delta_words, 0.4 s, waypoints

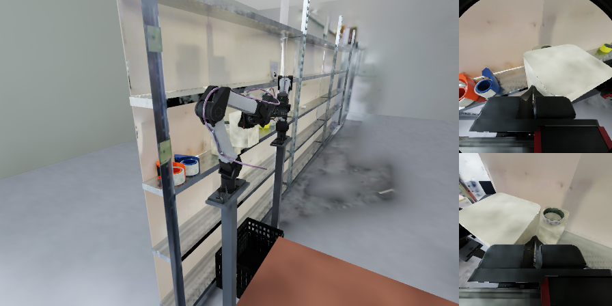R 116 287 1298, -100 4 6, 6 0 100, 0. L 51 284 1174, -59 13 80, 80 -3 60, 0. Camera 522, 0 35 94, 100 0 0

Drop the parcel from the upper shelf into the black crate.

R right 16 down 63 near 44 tipnear 5 ccw 10 tipright 3 L right 33 down 68 away 4 cw 5 tipright 9
